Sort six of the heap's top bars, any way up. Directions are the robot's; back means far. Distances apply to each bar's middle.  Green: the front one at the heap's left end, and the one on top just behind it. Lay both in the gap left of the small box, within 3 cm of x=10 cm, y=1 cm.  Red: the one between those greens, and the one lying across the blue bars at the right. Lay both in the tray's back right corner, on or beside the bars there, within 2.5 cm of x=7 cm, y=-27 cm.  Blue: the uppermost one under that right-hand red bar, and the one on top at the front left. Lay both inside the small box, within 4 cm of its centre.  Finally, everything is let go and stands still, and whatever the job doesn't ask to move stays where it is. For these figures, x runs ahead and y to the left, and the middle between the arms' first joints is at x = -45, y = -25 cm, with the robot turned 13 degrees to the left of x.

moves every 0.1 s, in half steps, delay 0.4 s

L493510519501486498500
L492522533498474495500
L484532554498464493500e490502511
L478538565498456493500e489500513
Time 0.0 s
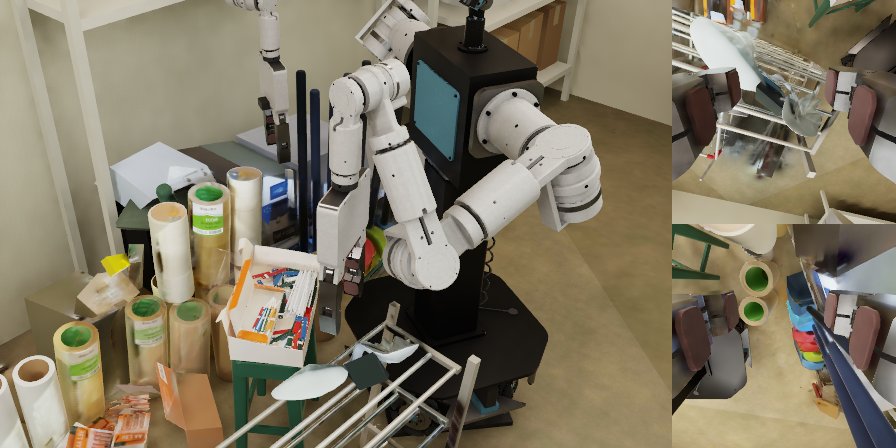C535 R461777745502600501468499595101e490645815 L507748533498600501541500591102e545708516

L478544566497448490500
L476546578499446491500
L474548582499446491500
L474550582499444491500
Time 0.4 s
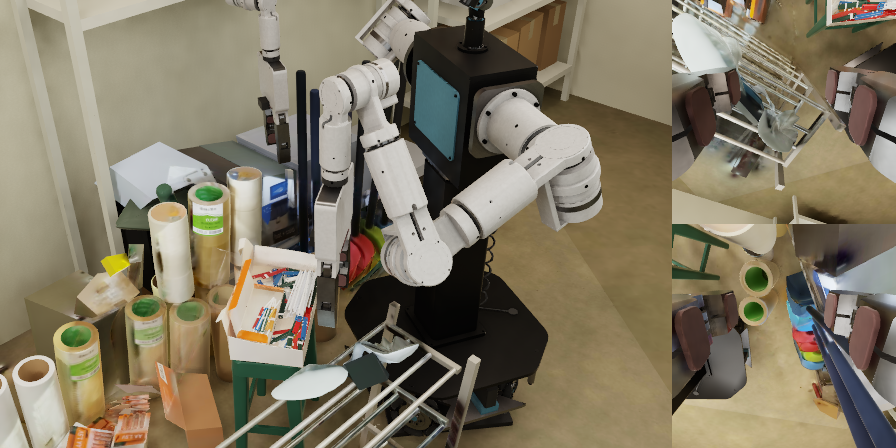C535 R461777745502600501468499595101e490645815 L503752544499600502519498598102e542709520

L478556577499444491500
L481562574499446491500e484534550
L483572570499446491500
L487578565499444491500
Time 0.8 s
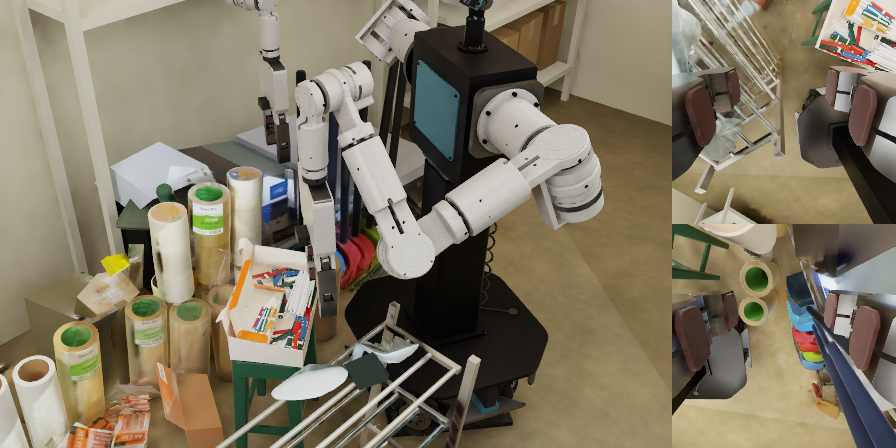C535 R461777745502600501468499595101e490645815 L496760561504600503476498597102e537713530

L489584564499444491500
L489586564499446491500
L490584562499446491500
L493580559498448493500
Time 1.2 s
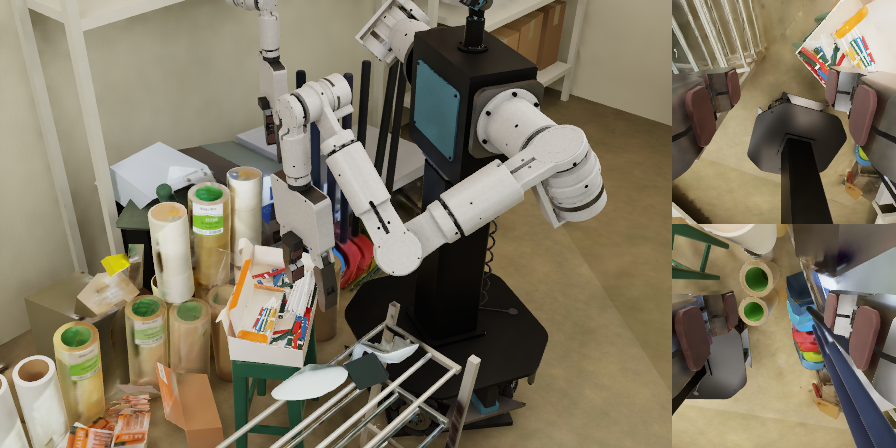C535 R461777745502600501468499595101e490645815 L490773577507600507437499577102e534720541

L496570552498456493500
L497560542498464493500e507522511
L498546529498474495500e505510498
L502534513497482497500
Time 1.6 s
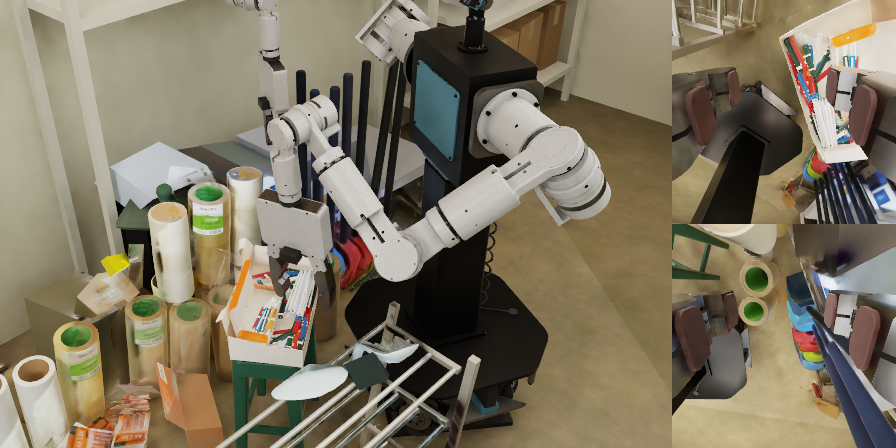C535 R461777745502600501468499595101e490645815 L486790592508599511410502544102e534730550

L505520504499490497500
L508510496
L507506494
L507506494
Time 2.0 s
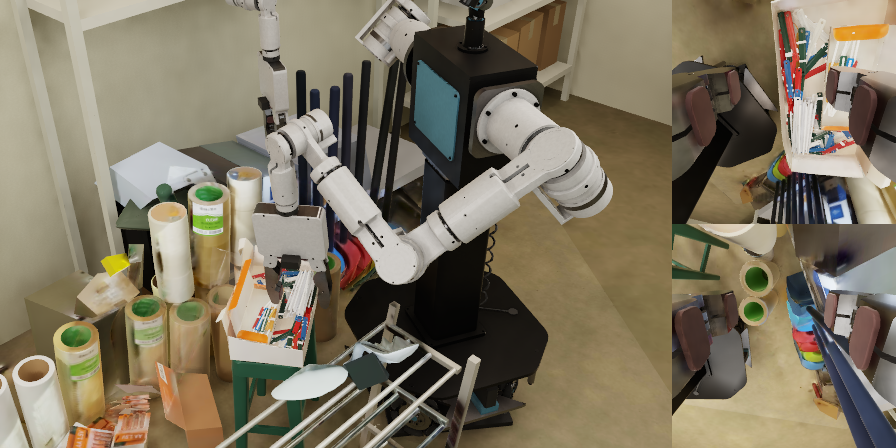C535 R461777745502600501468499595101e490645815 L484800601507599514402505520102e536735554

L507504494
L507504492
L507506492
L507506494
L507504494
L507504494
L507506494
L504504495
L503502497
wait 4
L507508522510500497460
L514516543519500494460
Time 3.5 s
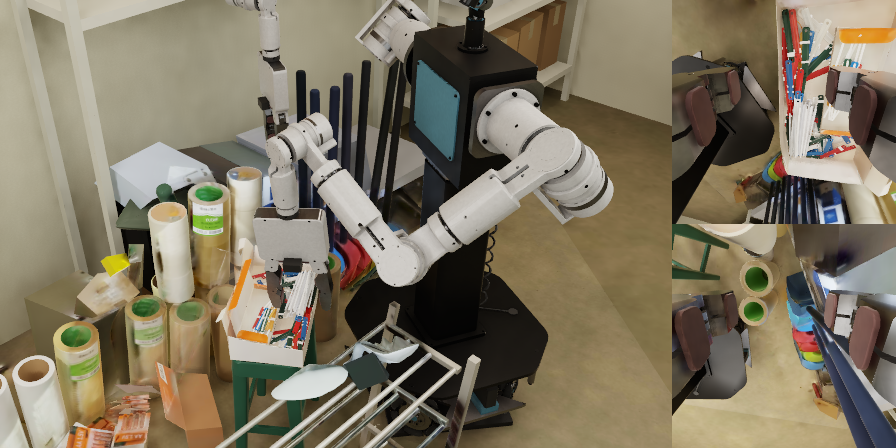C535 R461777745502600501468499595101e490645815 L484802602508599514402506517102e537737554

L520522561529498491493
L525526571534498489484e525532479
L526528574536498490500e528534476
L526530569536498490507
L520546550524498492500
L513562528515498495500
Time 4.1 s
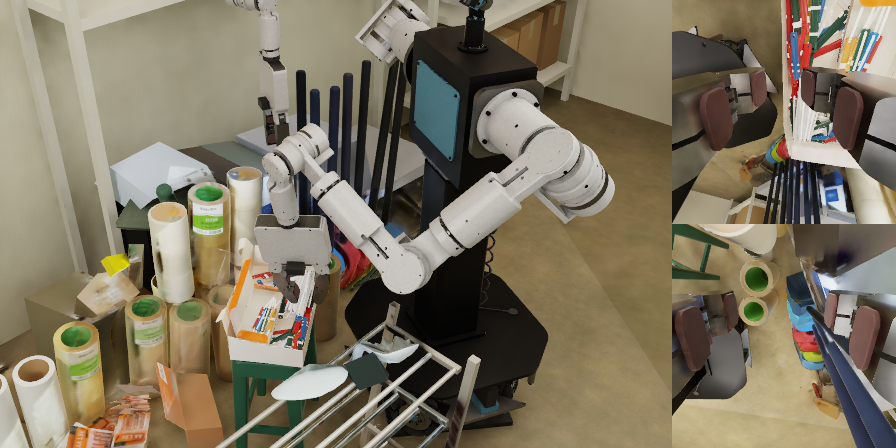C535 R461777745502600501468499595101e490645815 L488805612513595529402507518044e539742554

L508568514508500496500
L506568502501500498506
L503552499e510510489
L504538499e507504486
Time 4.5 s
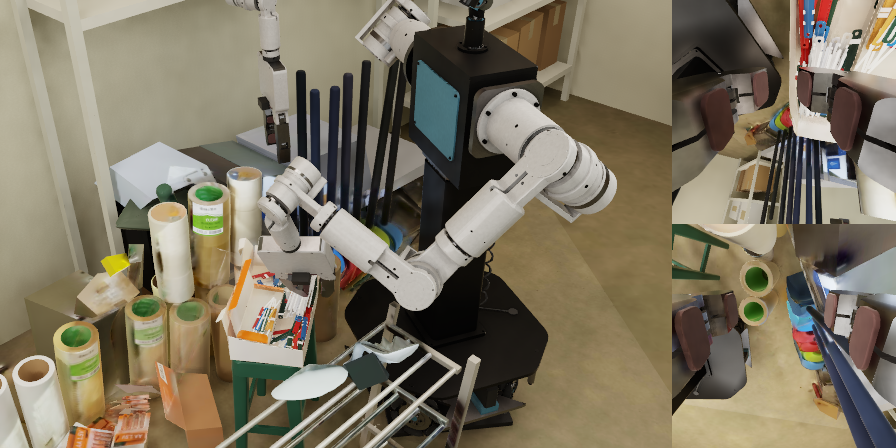C535 R461777745502600501468499595101e490645815 L492813625518585549402509519044e545749551

L503520497500500500506
L502506501
hold
hold
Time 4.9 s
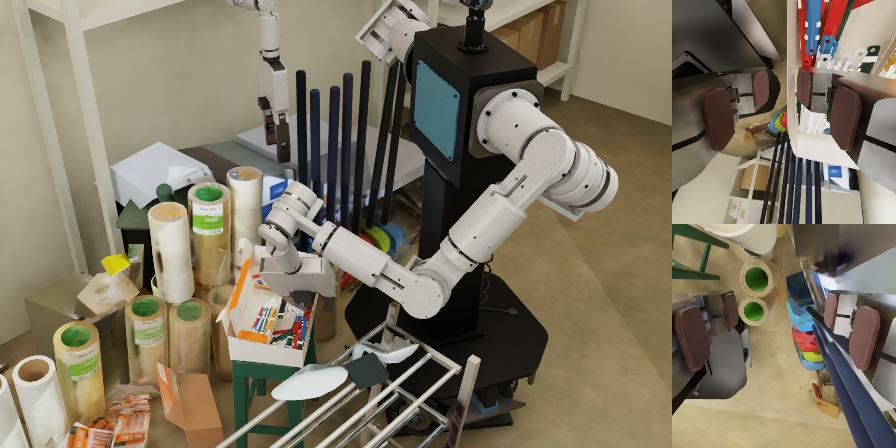C535 R461777745502600501468499595101e490645815 L492825625518584551402510519045e549754551

L500500500500500500508
hold
hold
hold
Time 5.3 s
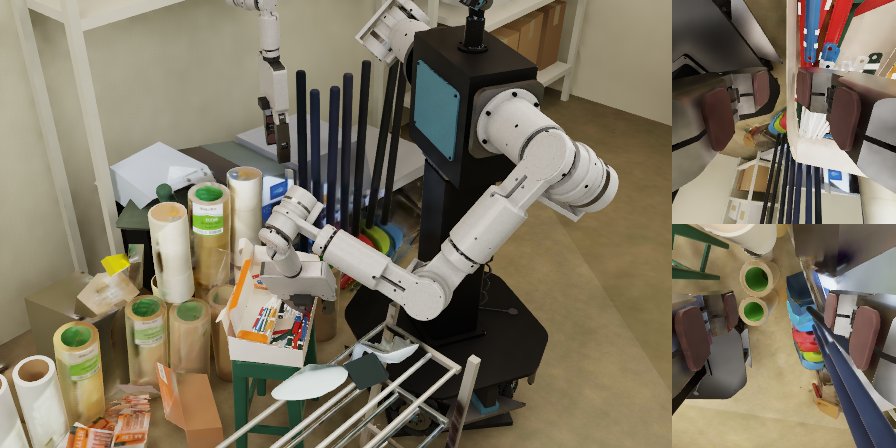C535 R461777745502600501468499595101e490645815 L492827625518584551402510519045e549754550

L500500500500500500507
hold
hold
L500500500500500500506
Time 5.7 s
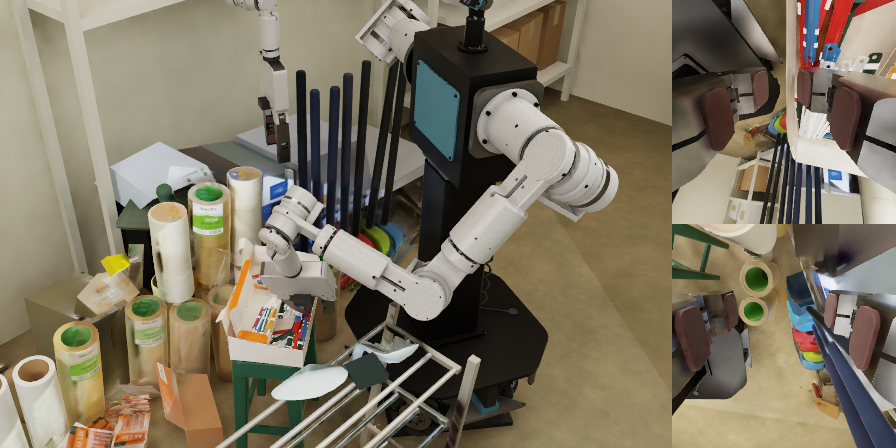C535 R461777745502600501468499595101e490645815 L492827625518584551402510519046e549754550

L500500500500500500505
hold
hold
L500500500500500500508
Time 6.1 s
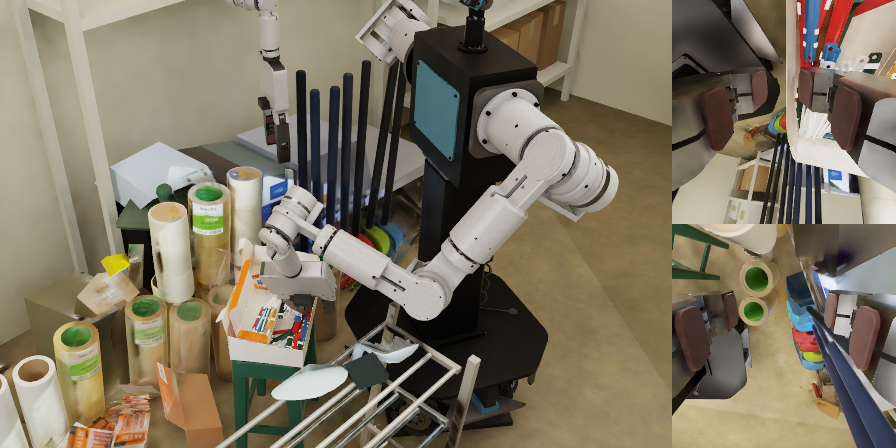C535 R461777745502600501468499595101e490645815 L492827625518584551402509519048e549754550

hold
hold
hold
L500500500500500500507
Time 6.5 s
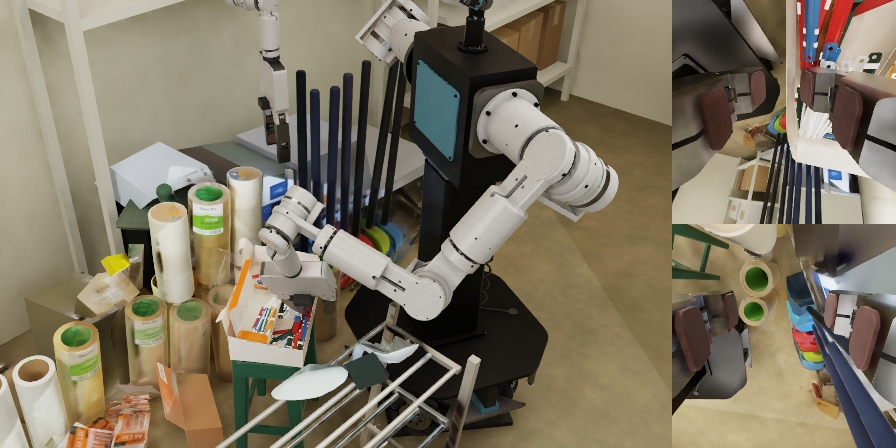C535 R461777745502600501468499595101e490645815 L492827625518584551402509519050e549754550

hold
hold
L500500500500500500506
hold
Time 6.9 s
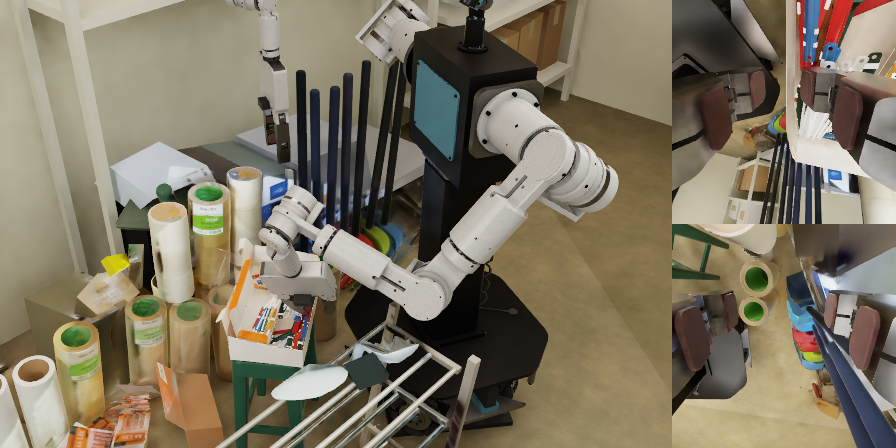C535 R461777745502600501468499595101e490645815 L492827625518584551402509519049e549754550

hold
hold
L500500500500500500508
hold
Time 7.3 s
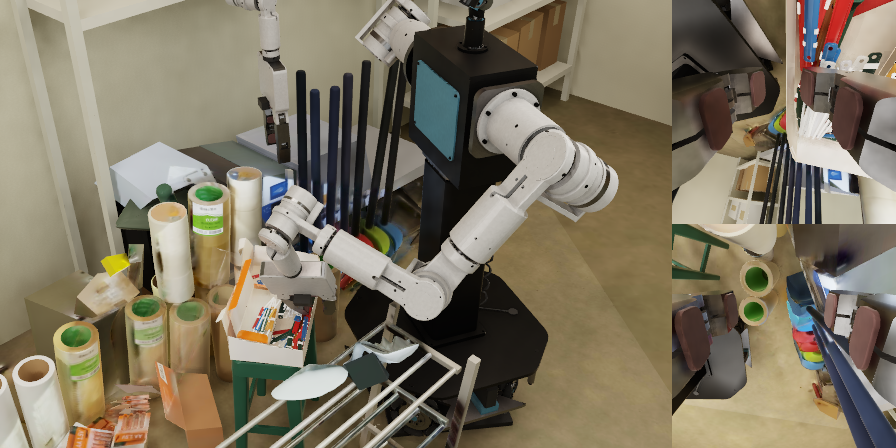C535 R461777745502600501468499595101e490645815 L492827625518584551402509519048e549754550

hold
hold
L500500500500500500507
hold
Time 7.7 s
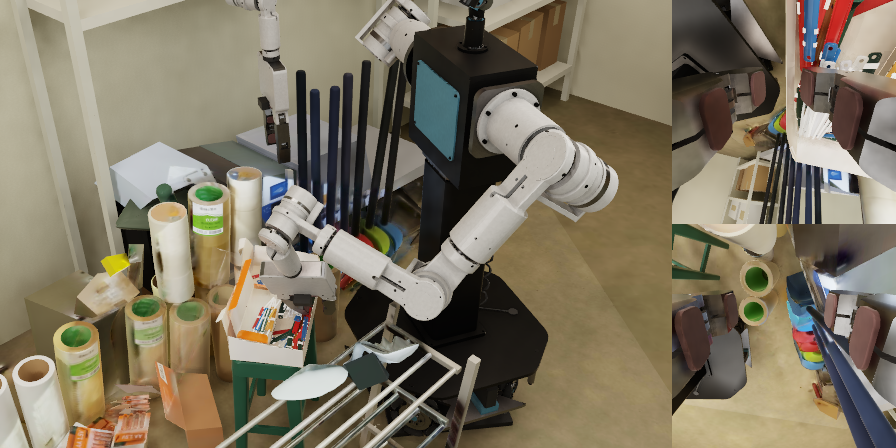C535 R461777745502600501468499595101e490645815 L492827625518584551402509519047e549754550

hold
L500500500500500500506
L500500500500500500505
hold
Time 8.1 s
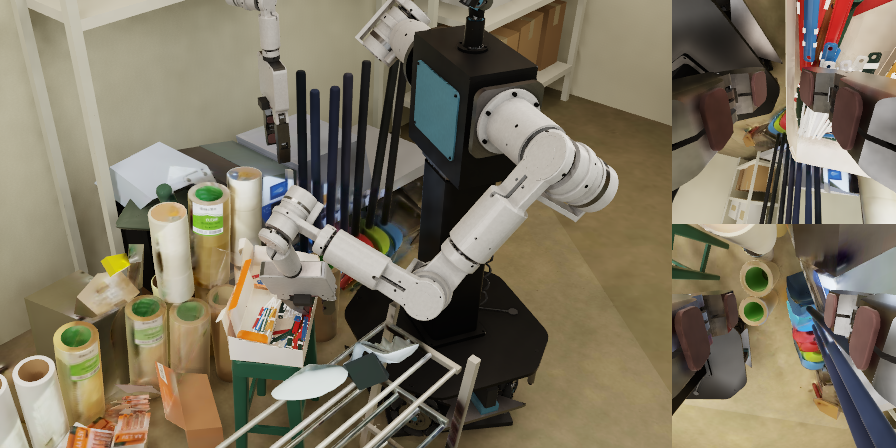C535 R461777745502600501468499595101e490645815 L492827625518584551402509519045e549754550

hold
L500500500500500500508
hold
hold
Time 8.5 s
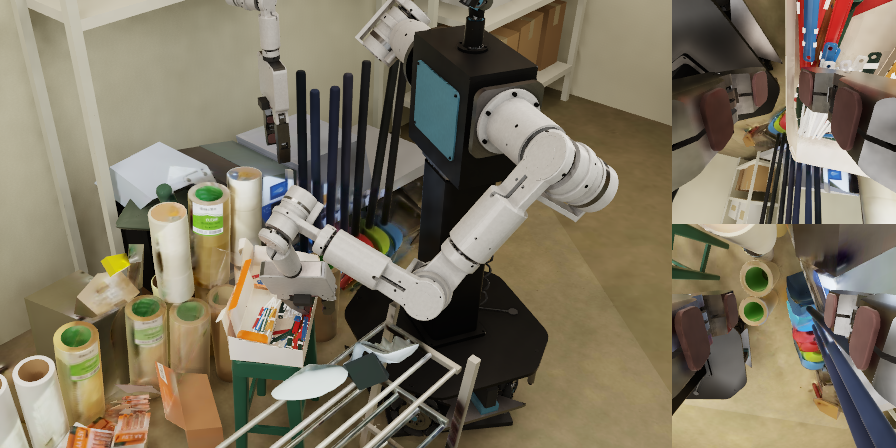C535 R461777745502600501468499595101e490645815 L492827625518584551402509519044e549754550

hold
L500500500500500500507
hold
hold
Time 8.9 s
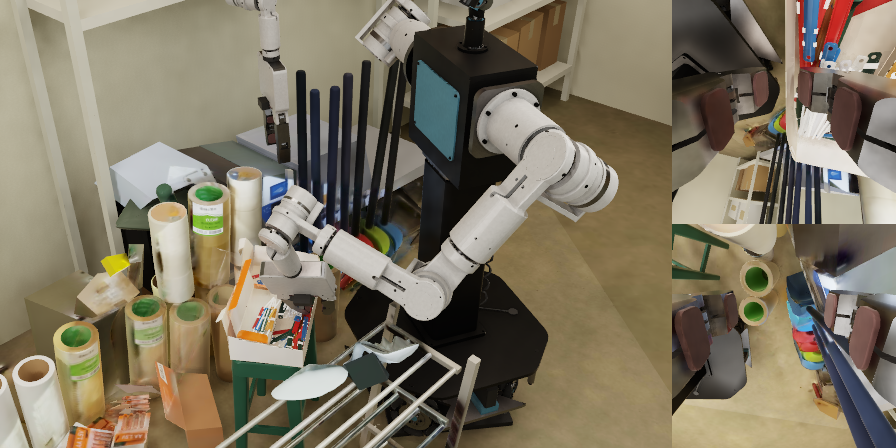C535 R461777745502600501468499595101e490645815 L492827625518584551402509519044e549754550

L500500500500500500506
hold
hold
hold
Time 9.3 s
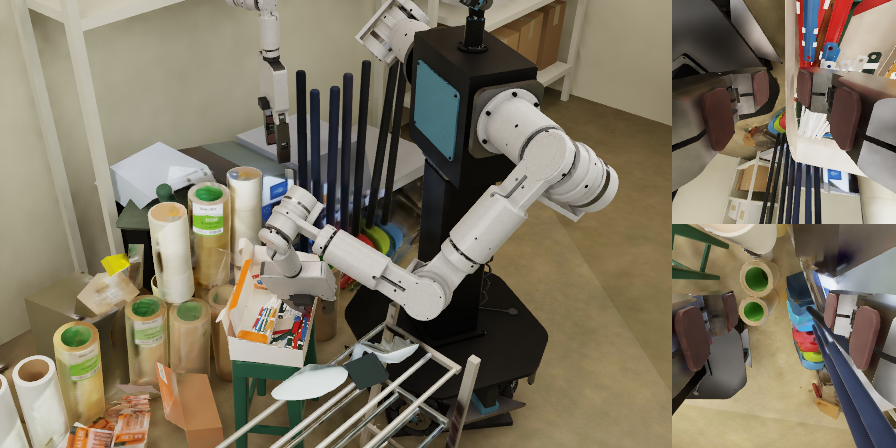C535 R461777745502600501468499595101e490645815 L492827625518584551402509519044e549754550

L500500500500500500508
L501500503
hold
L501502503
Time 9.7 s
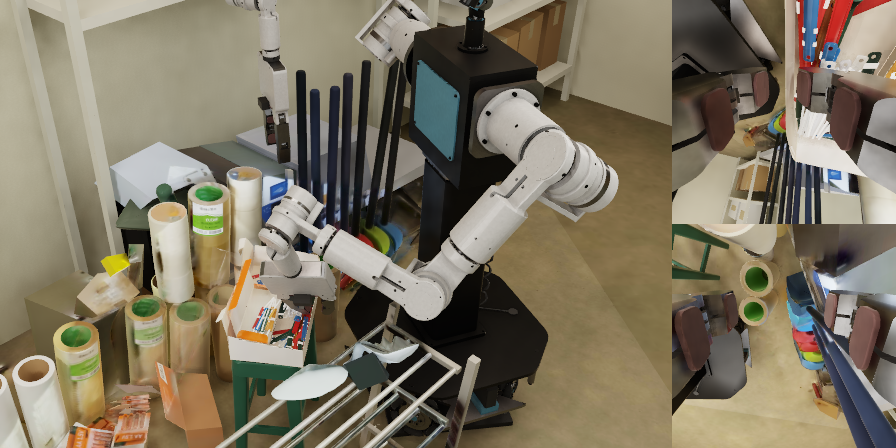C535 R461777745502600501468499595101e490645815 L492827625518584551402509519046e549754550

L503502503500500500507
L502502505
L502502505
L501502503501500498506e497494490
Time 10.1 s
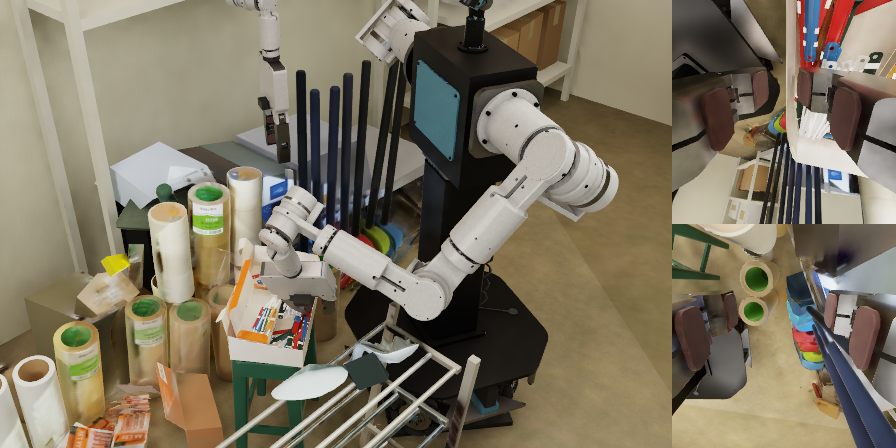C535 R461777745502600501468499595101e490645815 L492827625518584551402510519047e549754550

L502504501e498492489
L499504497
L500504500
L502504501500500500508
